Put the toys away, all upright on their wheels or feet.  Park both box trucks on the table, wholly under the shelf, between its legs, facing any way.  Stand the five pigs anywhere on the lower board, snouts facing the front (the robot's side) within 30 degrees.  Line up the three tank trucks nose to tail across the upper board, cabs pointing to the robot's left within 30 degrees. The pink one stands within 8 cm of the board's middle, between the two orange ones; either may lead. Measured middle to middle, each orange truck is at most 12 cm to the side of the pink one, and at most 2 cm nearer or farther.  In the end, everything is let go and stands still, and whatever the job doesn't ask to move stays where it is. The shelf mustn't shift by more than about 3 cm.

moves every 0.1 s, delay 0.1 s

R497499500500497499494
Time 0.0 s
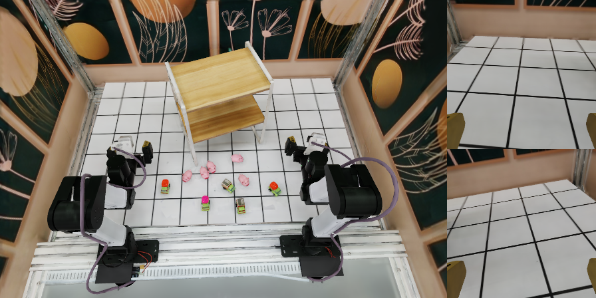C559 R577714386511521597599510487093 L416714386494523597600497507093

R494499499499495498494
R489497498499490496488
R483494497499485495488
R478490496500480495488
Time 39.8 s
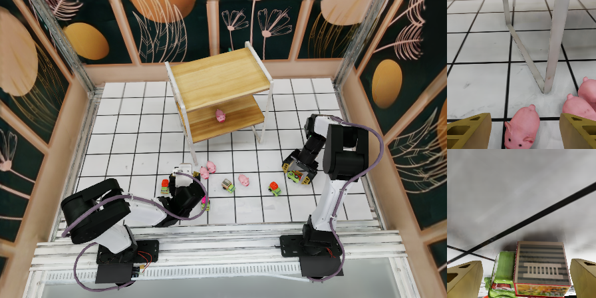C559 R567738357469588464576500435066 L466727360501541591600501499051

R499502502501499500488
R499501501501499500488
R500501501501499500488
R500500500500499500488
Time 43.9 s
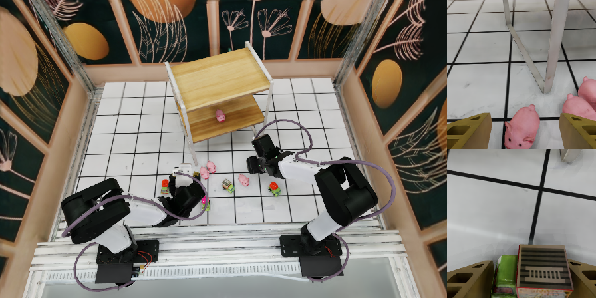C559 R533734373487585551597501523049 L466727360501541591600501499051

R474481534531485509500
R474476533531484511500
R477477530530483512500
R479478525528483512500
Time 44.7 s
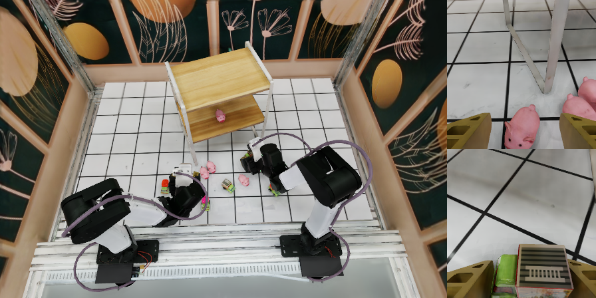C559 R526736382461558571588501547049 L466727360501541591600501499051

R487480512521486511500
R489480510518488510500
R491480508516490508500
R493481506513493506500
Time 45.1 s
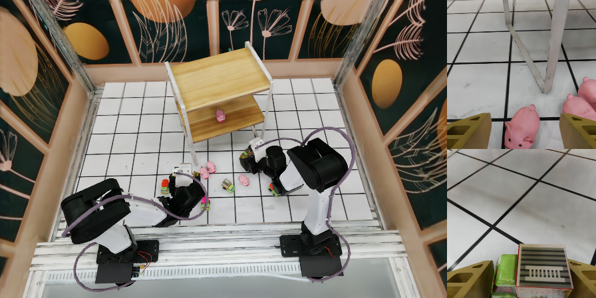C559 R523736385447544572581502558049 L466727360501541591600501499051

R495481505511495505500
R496481505509497504500
R498481506509498503500
R499481507509499503500
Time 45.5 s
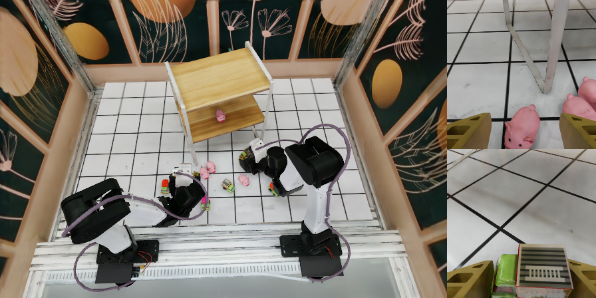C559 R522736384442541571578503562049 L466727360501541591600501499051

R499481508509500503500
R498482507508500503500
R498485506507500502500
R499489504505500501500
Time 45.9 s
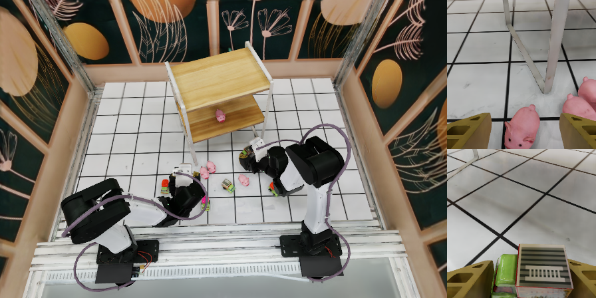C559 R522733385441537572578501563049 L466727360501541591600501499051

R499493503503500501500
R500496502
R500498501
hold
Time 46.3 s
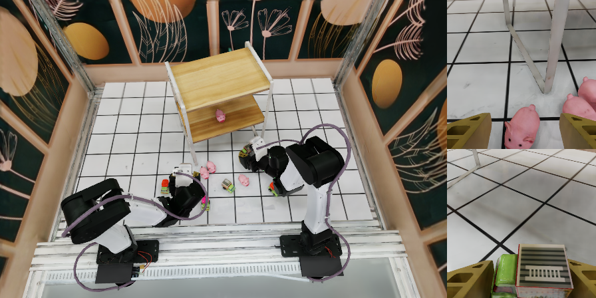C559 R522732386441534573578500563049 L466727360501541591600501499051

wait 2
R494503508501500501500 L498509505499501500500
R489505516502500502500 L497518510498502499500
R482508525503500503500 L498524513498503499500
R478508530504500503500 L502525511499505497500
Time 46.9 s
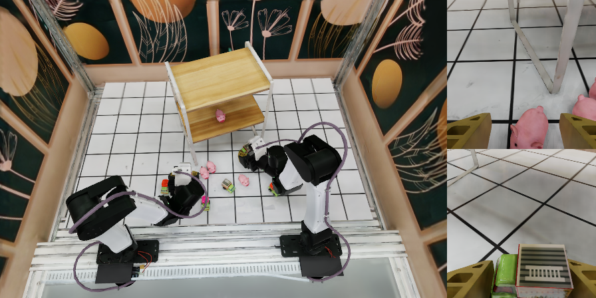C559 R521733388441533573578500563049 L464730362498543590600503501051

R477504529503500503500 L508517507501506495500
R476502526502500503500 L510512505502505494500
R479502520 L509505502502504494500
R483507515 L507500501502504495500
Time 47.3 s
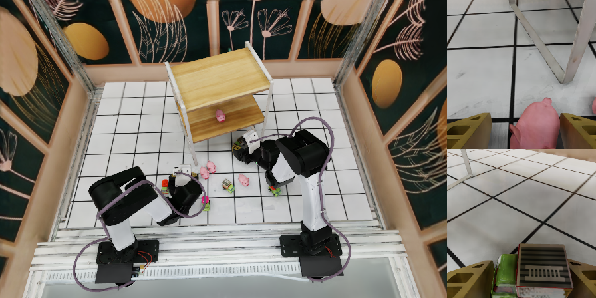C559 R516734397439529574577498564049 L463737364499545590600504499051

R489511508497502500500 L506497501502503495500
R493511504496502500500 L505498500501503496500
R495511501495502500500 L504499499501503497494
R495510501495502500500 L503500499500503497494
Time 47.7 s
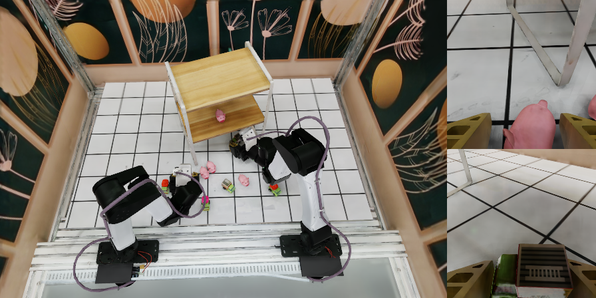C559 R513733400438526574576498565049 L464737365501543590600501499050

R496510501495502500500 L502500499500502498488
R495510501496502500500 L502500500500502499488
R496509501496502500500 L502500500500501499488
R498507500497501499500 L501501500500501500488
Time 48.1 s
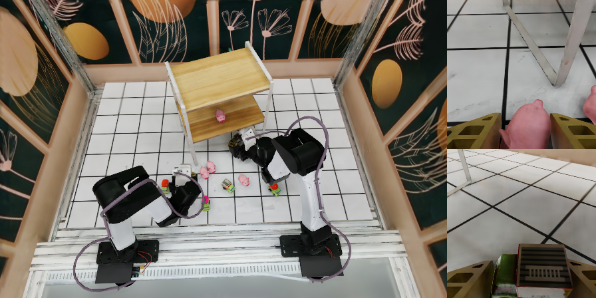C559 R512734400438527574577499564049 L465737364503543590600499497034

R500504500 L500501500500500500488
L499501499500500500488
L499500499500500500488
L499500500500500500488
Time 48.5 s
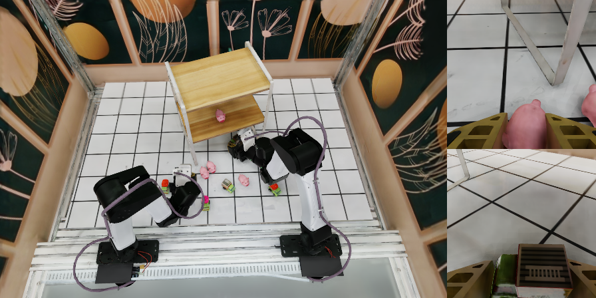C559 R511736400439529574577500563049 L465737364504543590600499496025

L500500500500500500488
L500500500500500500494
L500500500500500500494
L500500500500500500494
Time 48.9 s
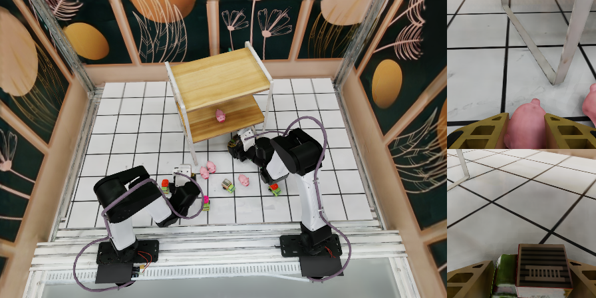C559 R511736400439529574577500563049 L465738364504543590600499496023

L500500500500500500504
R500500500500500500514
R500500500500500500513
R500500500500500500509
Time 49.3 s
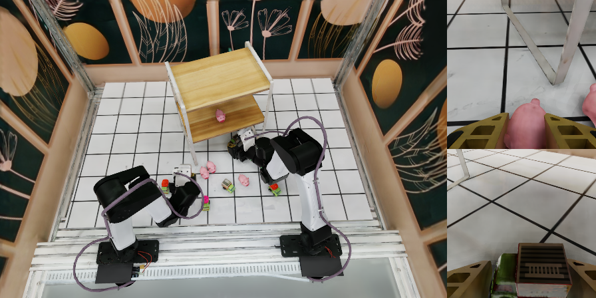C559 R511736400439529574577500563052 L465738364504543590600499496023

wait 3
L500492500
L500485500
R506498494 L500471499500498500500
R511497487 L500460498
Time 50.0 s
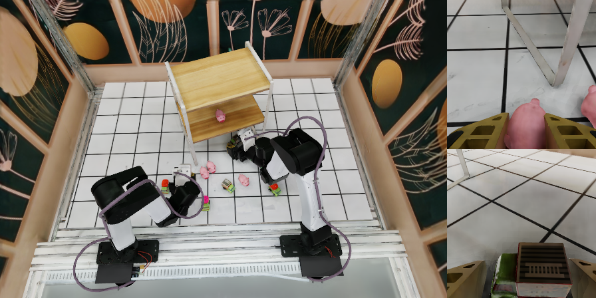C559 R511736400439529574577500563061 L465736364504543590600498496023

R518496479 L506456499500494501500
R524494472 L511457501500490502500
R524492473 L511465500499488504500
R526480467499497500500 L516465501499484506500
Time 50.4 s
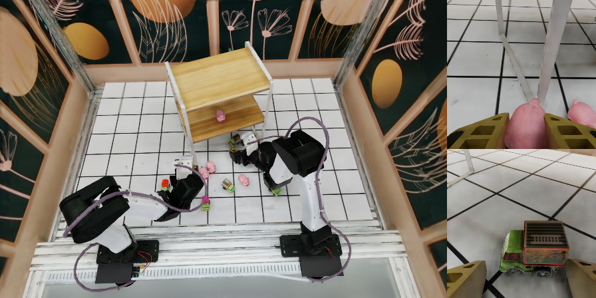C559 R514736396440529574577499563061 L468723365504540591600494498023

R525468460500494500500 L520460503500481506500
R517462459500488499500 L524457504502480505500
R506463463501483498500 L518465503502480507500
R499476464498480496500 L509474499500481510500
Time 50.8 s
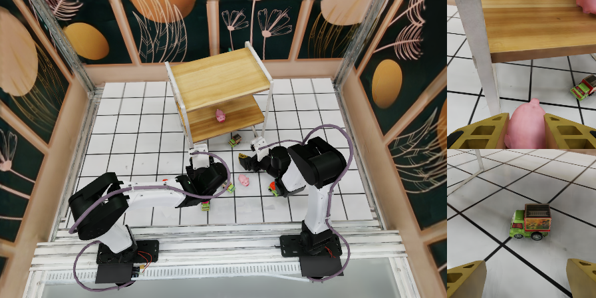C559 R522728385438531572576501566061 L483708369493540592599491511023

R504490457495478493500 L507474499501482510500
R510497453493477492500 L509469499502482510500
R513500455493479492500 L506469499503484509500
R518502453493478493500 L498473502503486510500
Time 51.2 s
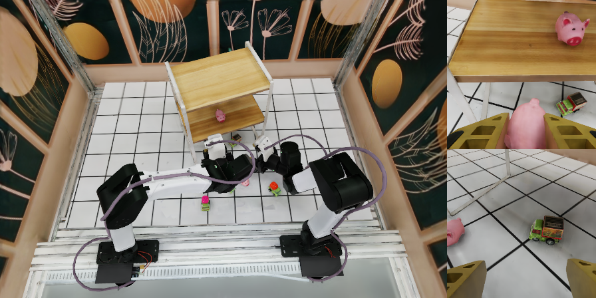C559 R524720377428534561564498577061 L493700372479540589596491526023

R523505451492477493500 L488477505502488511500
R527505451492477493500 L485478507502489512500
R527504450493475494500 L484481509502491511500
R525500451495474495500 L480484510503492510500
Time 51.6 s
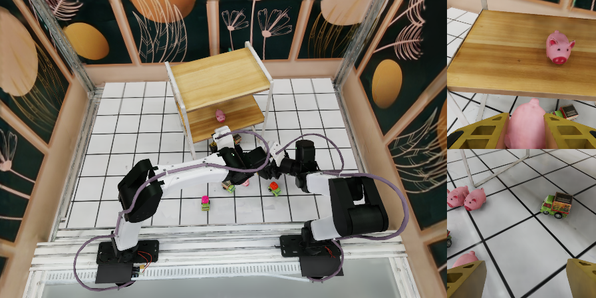C559 R534720368424544547552498585061 L496695375470540587593492536023

R525499450495474497500 L478487509502494510500
R522500447495474498500 L483488505503496509500
R518500446495475500500 L489488502503497508500
R514502448495478501500 L492488500503498508500
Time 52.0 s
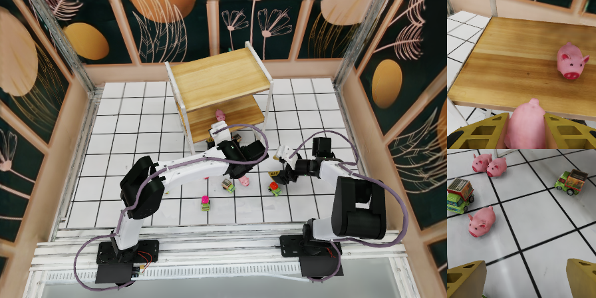C559 R544720361422552534537495593061 L493695377465540585591493540023

R509499453495481503500 L492488499503499508500
R504497460496483503500 L492489499503499508500
R502498468497485503500 L492489499503499508500
R501499472497488502500 L493490499502499508500
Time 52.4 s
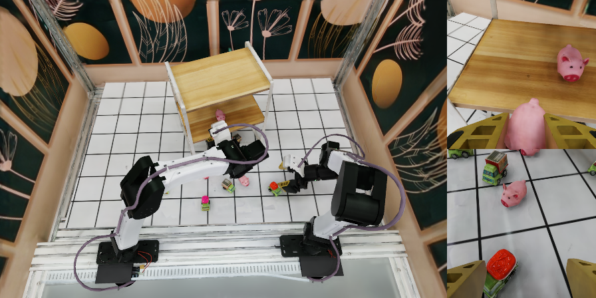C559 R550723351419557517518497598061 L492694378465538585591494541023

R501499476496490502500 L494493498501499506500
R499496481496494503500 L496496498500499505500
R496497485496495503500 L497500498499500503500
R494498487495496503500 L499502499
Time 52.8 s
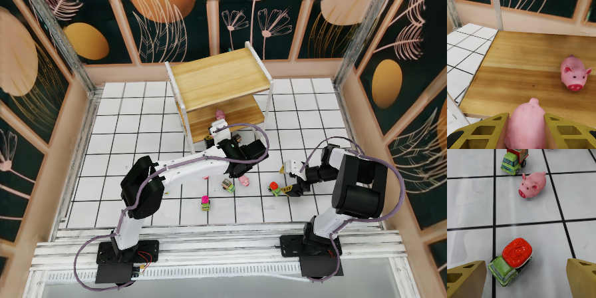C559 R551725348420559510509495600061 L491691378462535586591498541023

R493500488494496503500 L500502499
R493501489494496503500 L500502499
R492498490495497504500 L500502499
R493496491496498504500
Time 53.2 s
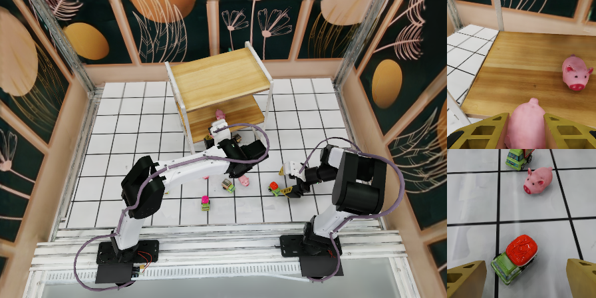C559 R551727347420560506505497600061 L491691378461535586591499541023

R495494492497499504500 L500502499
R495494492497499504500 L500502499
R495494492497499504500 L500502499
R495494492497499504500
